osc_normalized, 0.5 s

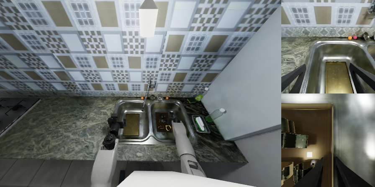R 574 -300 -151, 46 0 -89, -2 -100 -1, 24. L 454 237 193, 94 -1 -35, -1 -100 0, 89. Base. Camera 156 59 805, 67 0 -74, 1 -100 0

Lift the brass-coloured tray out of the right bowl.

[0.029, -0.029, -0.022, -0.005, -0.003, -0.014, 1.00, 0.000, 0.000, 0.000, 0.000, 0.000, 0.000, -0.98, 0.000, 0.000, 0.000]
